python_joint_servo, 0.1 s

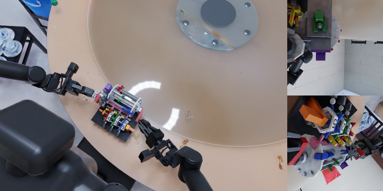R joints 132 -104 -79 -106 17 -33 -20, 271 -147 136, 32 91 -27, 64 0 77, 17. L joints 125 101 72 -112 125 15 -47, 265 141 179, 26 -97 0, 1 0 100, 42. Camera 162 -221 1010, 26 16 -95, 52 -85 0
right.servo_j([2.297, -1.820, -1.373, -1.846, 0.295, -0.574, -0.347])
right.gripper.move(0.017)
left.servo_j([2.187, 1.769, 1.260, -1.962, 2.179, 0.268, -0.822])
left.gripper.move(0.042)

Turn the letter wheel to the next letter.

right.servo_j([2.278, -1.787, -1.384, -1.887, 0.274, -0.576, -0.319])
right.gripper.move(0.000)
